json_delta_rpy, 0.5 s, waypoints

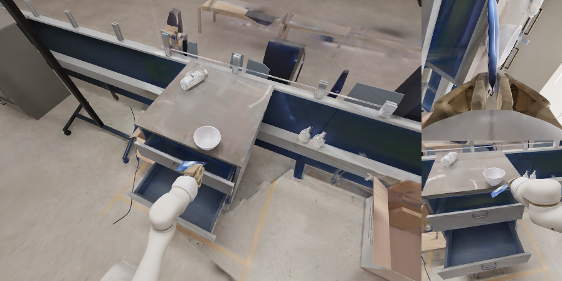R 653 -99 94, 92 17 -35, 23 48 84, 5. Camera 391 -336 814, 46 32 -83, 57 -82 0

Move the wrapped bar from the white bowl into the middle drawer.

{"arm": {"position": {"x": -44.7, "y": 28.6, "z": -137.8}, "rotation": {"roll": 5.2, "pitch": 12.8, "yaw": -2.1}, "grip": 0.00}}
